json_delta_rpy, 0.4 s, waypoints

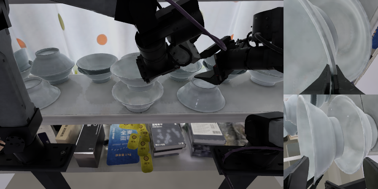R 212 -174 193, 75 53 -38, -18 -40 -90, 59. L 170 -22 172, 62 -20 -76, -77 -32 -55, 2. Camera -241 -10 408, 81 3 -59, 3 -100 -1

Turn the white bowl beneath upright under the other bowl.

{"right": {"position": {"x": 0.1, "y": 0.0, "z": -0.2}, "rotation": {"roll": 0.0, "pitch": 0.1, "yaw": 0.0}, "grip": 0.69}, "left": {"position": {"x": 3.1, "y": 8.0, "z": 1.8}, "rotation": {"roll": 2.2, "pitch": -1.5, "yaw": 0.8}, "grip": 0.00}}
